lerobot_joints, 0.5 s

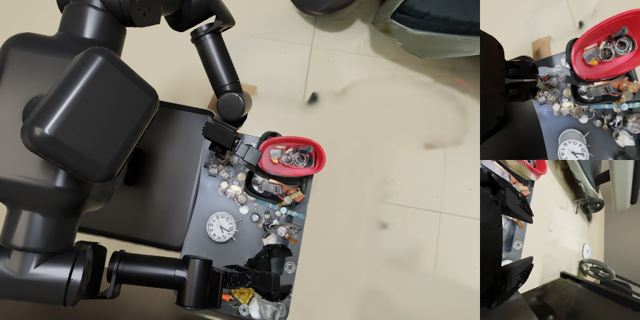R joints 9 -8 2 -101 -5 32 6, 484 -225 179, 80 13 -58, 16 -99 -1, 82. L joints -19 36 -63 -99 100 48 65, 200 111 91, 0 0 -100, -29 -96 0, 5. Camera 295 -72 1277, -3 13 -99, 98 19 -1
{"right_j1.pos": 8.9, "right_j2.pos": -8.5, "right_j3.pos": 2.0, "right_j4.pos": -101.1, "right_j5.pos": -5.0, "right_j6.pos": 31.6, "right_j7.pos": 6.0, "right_grip.pos": 100, "left_j1.pos": -18.7, "left_j2.pos": 36.4, "left_j3.pos": -62.8, "left_j4.pos": -98.7, "left_j5.pos": 100.3, "left_j6.pos": 47.5, "left_j7.pos": 64.9, "left_grip.pos": 6}

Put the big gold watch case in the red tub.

{"right_j1.pos": 8.9, "right_j2.pos": -8.5, "right_j3.pos": 2.0, "right_j4.pos": -101.1, "right_j5.pos": -5.0, "right_j6.pos": 31.6, "right_j7.pos": 6.0, "right_grip.pos": 100, "left_j1.pos": -26.4, "left_j2.pos": 36.3, "left_j3.pos": -58.5, "left_j4.pos": -95.8, "left_j5.pos": 107.2, "left_j6.pos": 52.2, "left_j7.pos": 66.8, "left_grip.pos": 0}
